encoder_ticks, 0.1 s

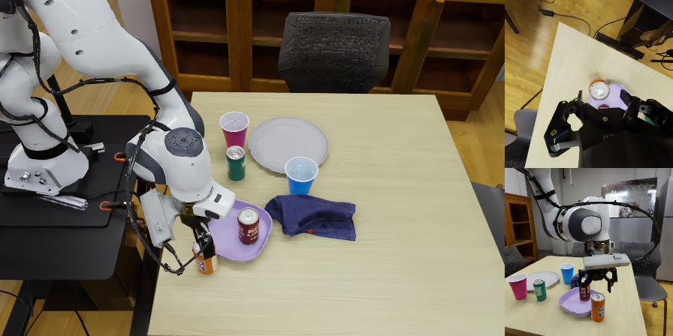R joints -22 17 -8 -140 3 158 -57, 416 -248 120, 0 -1 -100, -40 92 -1, 88. Camera 542 -783 1003, 0 66 -75, 100 0 0
1795,2239,1958,450,2077,3847,1403,88

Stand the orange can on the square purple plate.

1770,2323,1986,475,2109,3900,1377,88
